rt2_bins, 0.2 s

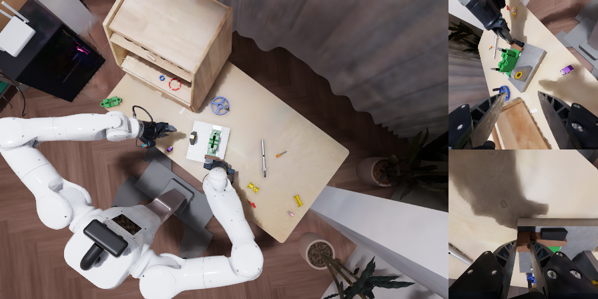R 422 -128 58, 33 13 -94, -38 92 -1, 21. L 393 138 165, 37 -51 -78, -66 44 -60, 57. Camera 429 -148 1280, 4 3 -100, 58 -81 0

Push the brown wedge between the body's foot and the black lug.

0 128 129 128 128 128 127 147 128 128 128 128 128 128 85
